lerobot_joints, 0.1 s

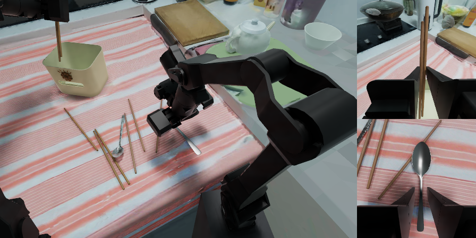R joints 18 83 46 -36 -3 -9, 272 -132 49, 26 14 -96, 46 -89 0, 20. L joints 1 118 110 -26 20 12, 586 181 253, 79 -33 -52, -38 -93 1, 8. Camera -128 -66 565, 62 -11 -78, -18 -98 0
{"right_j1.pos": 18.0, "right_j2.pos": 83.1, "right_j3.pos": 46.1, "right_j4.pos": -36.1, "right_j5.pos": -2.8, "right_j6.pos": -8.9, "right_grip.pos": 23, "left_j1.pos": 0.8, "left_j2.pos": 118.0, "left_j3.pos": 110.2, "left_j4.pos": -26.1, "left_j5.pos": 19.7, "left_j6.pos": 12.1, "left_grip.pos": 9}

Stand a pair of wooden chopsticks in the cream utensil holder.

{"right_j1.pos": 17.8, "right_j2.pos": 83.9, "right_j3.pos": 45.2, "right_j4.pos": -34.5, "right_j5.pos": -2.9, "right_j6.pos": -9.2, "right_grip.pos": 24, "left_j1.pos": 0.8, "left_j2.pos": 118.0, "left_j3.pos": 98.2, "left_j4.pos": -14.0, "left_j5.pos": 20.0, "left_j6.pos": 12.3, "left_grip.pos": 0}
